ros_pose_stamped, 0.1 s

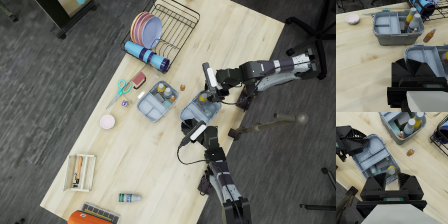R 205 -96 145, 42 37 -83, 66 -76 0, 36. L 243 76 91, 81 -28 -51, -33 -94 0, 5. Camera 239 257 1244, 9 -16 -98, -90 -45 -1
right_pose: {position: {x: 0.2050, y: -0.0964, z: 0.1453}, orientation: {x: -0.896, y: -0.334, z: -0.274, w: 0.102}}
right_gripper: {position: 0.0359}
left_pose: {position: {x: 0.2434, y: 0.0759, z: 0.0911}, orientation: {x: 0.857, y: -0.145, z: 0.488, w: 0.083}}
left_gripper: {position: 0.0046}

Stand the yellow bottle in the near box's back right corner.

right_pose: {position: {x: 0.2069, y: -0.0955, z: 0.1532}, orientation: {x: -0.896, y: -0.334, z: -0.276, w: 0.102}}
right_gripper: {position: 0.0355}
left_pose: {position: {x: 0.2431, y: 0.0759, z: 0.0913}, orientation: {x: 0.856, y: -0.145, z: 0.488, w: 0.083}}
left_gripper: {position: 0.0000}
